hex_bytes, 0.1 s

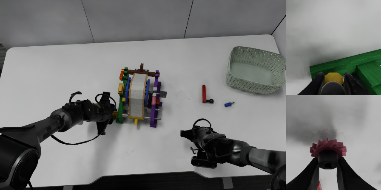R 179 817 244, -1 89 46, -99 -7 11, 19. L -125 811 312, 29 91 31, 11 -35 93, 20. Camera 861, -2 90 43, 100 2 0

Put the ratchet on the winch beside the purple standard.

80985780E74286D933FFF800800800800800800FFF
